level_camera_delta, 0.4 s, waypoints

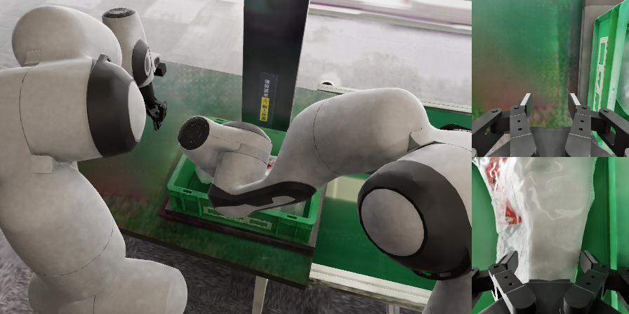R 3 788 594, 25 90 36, -32 43 -84, 80. L -249 719 736, 0 100 -1, 96 0 -28, 46. Camera 939, 0 76 65, 100 0 0

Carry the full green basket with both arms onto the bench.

R499499501501501500505 L500500500500500500501
